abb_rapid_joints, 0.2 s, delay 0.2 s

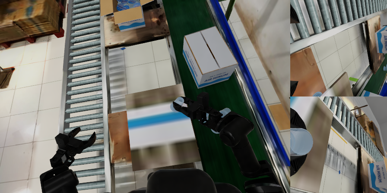R joints -1 -21 6 -130 -42 61 7, 461 -68 175, 64 64 -42, 56 -77 -32, 42. L joints 27 27 46 -132 15 52 -54, 368 443 185, 76 -31 -56, -37 -93 1, 94. Camera 160 -2 1032, 38 12 -92, -9 -98 -16
T_ROB_R: MoveAbsJ [-0.6,-20.8,6.1,-130.3,-42.1,60.8,7.1], vmax, fine, tool0;
T_ROB_R: g_MoveTo 41.6;
T_ROB_L: MoveAbsJ [26.9,26.8,46.3,-131.5,15.0,51.7,-53.8], vmax, fine, tool0;
T_ROB_L: g_MoveTo 94.4;

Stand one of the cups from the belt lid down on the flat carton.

T_ROB_R: MoveAbsJ [-17.4,-18.3,29.3,-124.4,-34.2,62.9,7.8], vmax, fine, tool0;
T_ROB_R: g_MoveTo 23.4;
